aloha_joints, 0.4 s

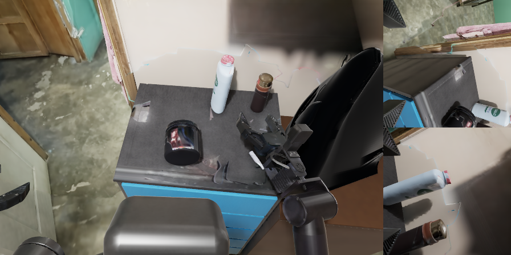R joints 0 -22 -4 -125 -51 34 -2, 563 -191 165, 93 36 -9, 31 -87 -38, 103. L joints 26 24 75 -151 8 72 -87, 266 439 195, 76 -32 -57, -39 -92 1, 103. Camera 0 -48 867, 57 5 -82, 10 -100 0
[0.450, 0.418, 1.313, -2.640, 0.135, 1.264, -1.524, 1.00, 0.004, -0.375, -0.076, -2.183, -0.882, 0.589, -0.037, 1.00]

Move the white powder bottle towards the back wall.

[0.450, 0.418, 1.313, -2.640, 0.135, 1.264, -1.524, 1.00, -0.405, -0.407, 0.334, -1.946, -0.872, 0.618, -0.416, 1.00]
